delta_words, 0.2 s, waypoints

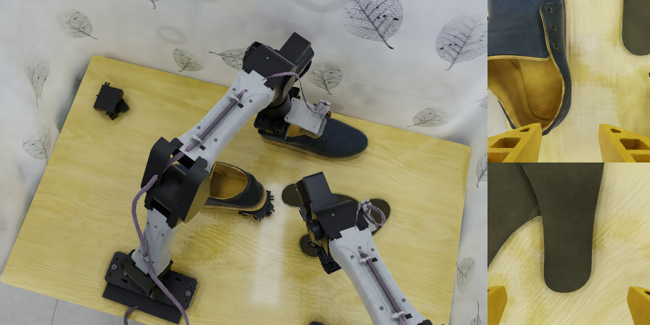R 176 970 125, 14 99 4, 39 -2 -92, 84. L 85 908 358, 22 97 -7, -35 2 -94, 39. Camera 1051, 0 96 29, 100 0 0

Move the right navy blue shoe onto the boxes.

R right 0 tipaway 0 close 1 L right 7 down 22 away 1 tipaway 0 close 1
